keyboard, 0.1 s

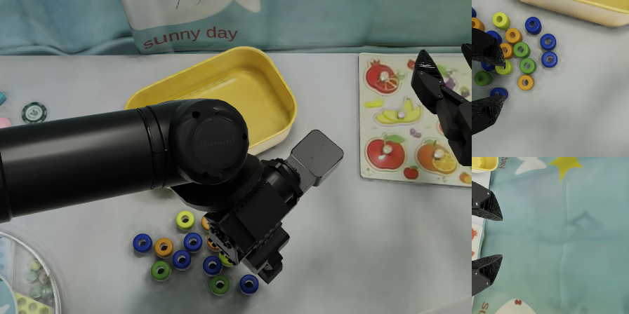R 261 633 392, -15 34 93, 99 0 16, 49. L 16 805 174, 1 100 2, 70 1 -71, 42. Camera 859, 0 93 37, 100 0 0

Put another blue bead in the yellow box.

L> a1
